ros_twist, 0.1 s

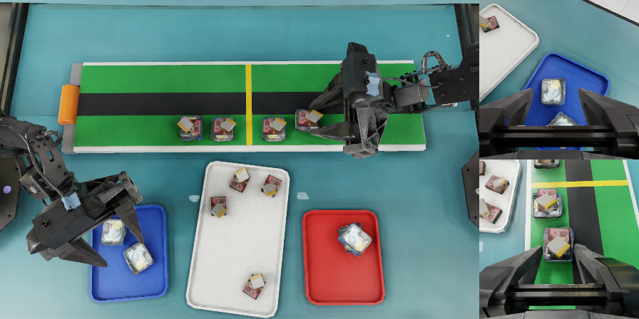R 126 -127 46, 3 73 -68, 100 -3 2, 36. L -93 182 66, -60 -42 -68, -56 83 -2, 57. Camera -133 0 685, 28 0 -96, 0 -100 0

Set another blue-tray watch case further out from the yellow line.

right_twist: {linear: {x: -0.001, y: -0.005, z: -0.004}, angular: {x: 0.00, y: 0.00, z: 0.00}}
right_gripper: {position: 0.000}
left_twist: {linear: {x: 0.000, y: 0.000, z: 0.000}, angular: {x: 0.00, y: 0.00, z: 0.00}}
left_gripper: {position: 0.058}
